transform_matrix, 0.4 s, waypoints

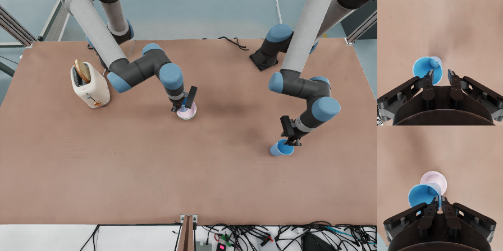R 440 -31 198, -12 3 -99, 94 -32 -12, 6. L 596 501 129, 12 1 -99, -99 -3 -12, 35. Camera 815 27 942, -33 -2 -94, 0 100 -2
right matrix: 0.318 0.941 -0.118 0.440 0.948 -0.317 0.032 -0.031 -0.007 -0.122 -0.992 0.198; gripper: 0.006
left matrix: 0.027 -0.992 0.123 0.596 -1.000 -0.026 0.006 0.501 -0.002 -0.124 -0.992 0.129; gripper: 0.035

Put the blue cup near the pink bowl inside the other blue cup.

right matrix: 0.318 0.941 -0.117 0.437 0.948 -0.316 0.034 -0.017 -0.005 -0.121 -0.993 0.139; gripper: 0.000
left matrix: 0.025 -0.992 0.123 0.597 -1.000 -0.025 0.005 0.502 -0.001 -0.123 -0.992 0.113
